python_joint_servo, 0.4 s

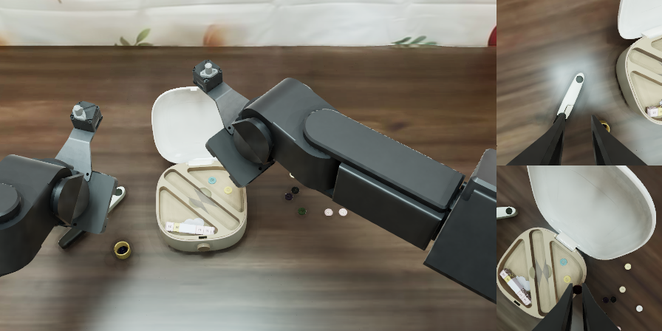R joints -58 17 74 -78 -60 -13 65, 529 1 94, 29 29 -91, 69 -73 -2, 9. L joints 60 -41 -88 101 77 46 -47, 479 179 74, 41 -11 -90, -26 -96 0, 27. Camera 103 -14 770, 52 0 -85, 0 -100 0
right.servo_j([-1.018, 0.289, 1.287, -1.353, -1.055, -0.235, 1.130])
right.gripper.move(0.009)
left.servo_j([1.049, -0.718, -1.529, 1.762, 1.345, 0.802, -0.820])
left.gripper.move(0.027)

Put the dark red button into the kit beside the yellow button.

right.servo_j([-1.008, 0.252, 1.304, -1.299, -1.030, -0.207, 1.097])
right.gripper.move(0.003)
left.gripper.move(0.028)
